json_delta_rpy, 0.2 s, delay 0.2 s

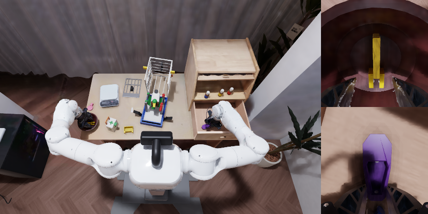R 362 -392 38, -1 1 -100, 91 41 0, 23. L 363 486 33, 0 -27 -96, 100 0 0, 49. Camera -173 -10 1274, 48 -1 -88, 1 -100 1

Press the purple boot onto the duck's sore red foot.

{"right": {"grip": 0.00}, "left": {"position": {"x": 0.7, "y": 0.8, "z": 2.1}, "rotation": {"roll": -0.1, "pitch": -0.2, "yaw": 0.1}, "grip": 0.67}}
